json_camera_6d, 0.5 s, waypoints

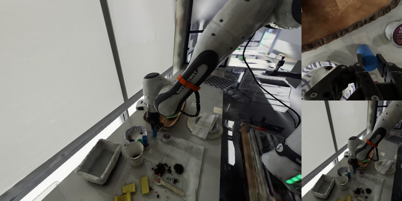R 25 176 640, 6 83 56, 61 41 -67, 29. Camera 579, -6 -83 -56
{"arm": {"position": [0.025, 0.176, 0.640], "rotation": [0.787, -0.386, 0.481, 0.613, 0.410, -0.675], "gripper": 0.029}}

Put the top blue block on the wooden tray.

{"arm": {"position": [0.026, 0.187, 0.655], "rotation": [0.773, -0.388, 0.501, 0.631, 0.403, -0.663], "gripper": 0.000}}
